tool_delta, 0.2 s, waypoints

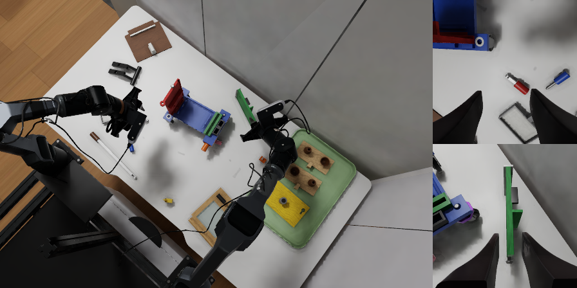R 132 1080 325, -30 71 64, 91 0 43, 26. L -261 1030 318, 23 97 10, -45 20 -87, 52. Camera 1191, 0 98 22, 100 0 0

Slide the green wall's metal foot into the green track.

R500500500500500500501 L508508497504500524499
